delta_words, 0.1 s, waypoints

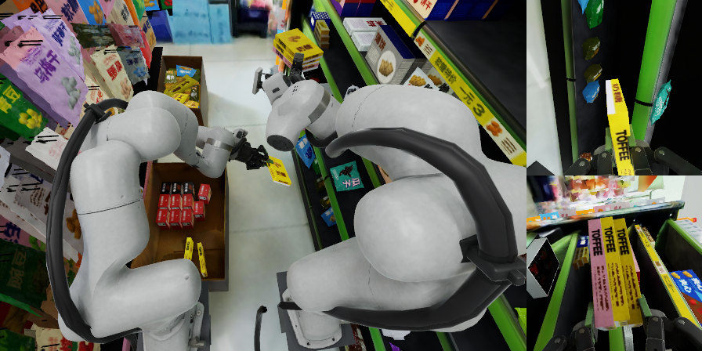R 142 476 739, 21 0 98, 0 -100 0, 50. L 85 908 657, 86 51 1, 48 -83 27, 18. Camera 1383, 5 84 55, 100 -6 0

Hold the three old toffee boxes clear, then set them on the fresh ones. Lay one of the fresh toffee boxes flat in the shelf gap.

R up 1 away 1 tipaway 0 close 40 L right 53 up 13 away 33 tipaway 5 ccw 4 tipright 10 close 18
